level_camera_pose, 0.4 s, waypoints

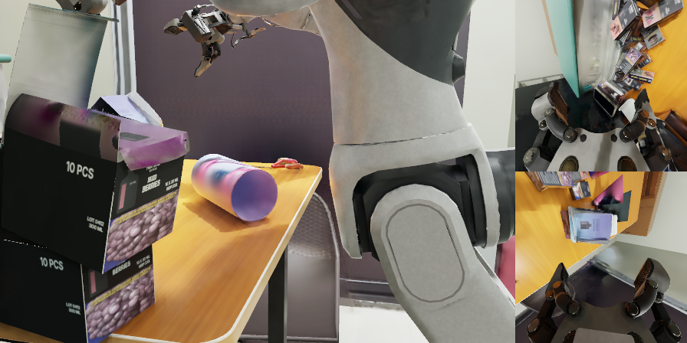R -187 -19 1226, -79 60 9, -57 -78 26, 121. L -314 -42 754, -75 58 32, 61 79 -2, 121. Camera 269, 0 21 98, 100 0 0
R453495556421560509443422526121 L422490438425558532561579498121

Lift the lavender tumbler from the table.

R455500550429570509429431487121 L424491440426560531531571437121
